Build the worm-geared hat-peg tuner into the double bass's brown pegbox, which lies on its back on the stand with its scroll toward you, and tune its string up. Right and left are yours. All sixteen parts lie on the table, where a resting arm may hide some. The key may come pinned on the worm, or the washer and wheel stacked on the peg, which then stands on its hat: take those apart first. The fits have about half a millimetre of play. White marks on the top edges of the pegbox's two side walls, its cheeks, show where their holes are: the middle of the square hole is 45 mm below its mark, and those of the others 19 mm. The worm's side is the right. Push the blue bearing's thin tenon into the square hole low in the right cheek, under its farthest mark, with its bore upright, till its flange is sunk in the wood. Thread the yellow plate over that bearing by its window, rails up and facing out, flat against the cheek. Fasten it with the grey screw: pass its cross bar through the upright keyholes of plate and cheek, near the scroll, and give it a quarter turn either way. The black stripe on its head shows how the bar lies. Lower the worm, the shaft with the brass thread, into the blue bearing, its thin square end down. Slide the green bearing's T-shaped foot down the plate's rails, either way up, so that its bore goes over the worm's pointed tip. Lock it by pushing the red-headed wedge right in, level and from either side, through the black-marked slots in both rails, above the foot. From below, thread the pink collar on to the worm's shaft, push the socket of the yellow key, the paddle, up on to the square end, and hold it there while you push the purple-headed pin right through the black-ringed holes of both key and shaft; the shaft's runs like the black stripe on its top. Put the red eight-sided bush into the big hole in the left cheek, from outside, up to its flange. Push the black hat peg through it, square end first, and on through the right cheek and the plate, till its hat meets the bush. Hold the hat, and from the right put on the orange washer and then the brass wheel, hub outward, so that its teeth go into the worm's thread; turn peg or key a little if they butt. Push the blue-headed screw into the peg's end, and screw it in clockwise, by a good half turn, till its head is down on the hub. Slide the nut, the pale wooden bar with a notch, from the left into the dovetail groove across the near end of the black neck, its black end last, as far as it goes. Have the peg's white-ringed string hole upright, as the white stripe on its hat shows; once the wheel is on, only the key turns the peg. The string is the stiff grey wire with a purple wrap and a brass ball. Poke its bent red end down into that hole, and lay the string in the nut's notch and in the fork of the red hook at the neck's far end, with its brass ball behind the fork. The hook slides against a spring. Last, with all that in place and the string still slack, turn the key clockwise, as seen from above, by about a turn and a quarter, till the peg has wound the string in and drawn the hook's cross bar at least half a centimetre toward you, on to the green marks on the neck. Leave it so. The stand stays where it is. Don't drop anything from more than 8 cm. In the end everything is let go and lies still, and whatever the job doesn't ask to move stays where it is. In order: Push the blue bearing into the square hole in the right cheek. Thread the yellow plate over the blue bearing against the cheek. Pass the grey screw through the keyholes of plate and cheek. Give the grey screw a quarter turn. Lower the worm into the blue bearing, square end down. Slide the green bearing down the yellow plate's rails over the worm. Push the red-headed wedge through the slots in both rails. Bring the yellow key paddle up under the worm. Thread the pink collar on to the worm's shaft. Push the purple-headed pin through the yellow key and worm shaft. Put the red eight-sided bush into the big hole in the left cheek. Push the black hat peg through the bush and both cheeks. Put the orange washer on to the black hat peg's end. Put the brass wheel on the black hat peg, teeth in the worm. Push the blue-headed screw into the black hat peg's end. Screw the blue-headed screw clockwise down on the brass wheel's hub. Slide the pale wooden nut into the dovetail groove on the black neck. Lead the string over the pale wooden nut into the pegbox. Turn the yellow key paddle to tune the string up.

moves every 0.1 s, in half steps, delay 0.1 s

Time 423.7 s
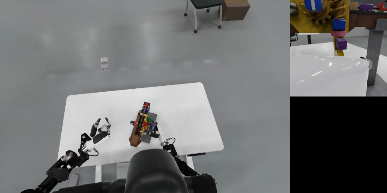C560 R496776347407493536536499593074e573758255 L435704332501442582587541528024e374699236

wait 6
R506500499498490496500
R511500498497478490500
R518496503499474487483
R520496502499472487483
R518496503501476488473
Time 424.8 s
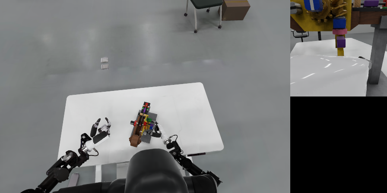C560 R497777345402498521521501598066e580755258 L435704332501442582587541528024e374699236

R515496503502480490480
R508496503501488496468
R507496505501498498476
R502498501501500498493
hold
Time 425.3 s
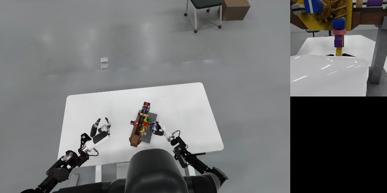C560 R500776346401503510510500599015e586751262 L435704332501442582587541528024e374699236

hold
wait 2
R499500502500500500492
R499500502500500500492
hold
hold
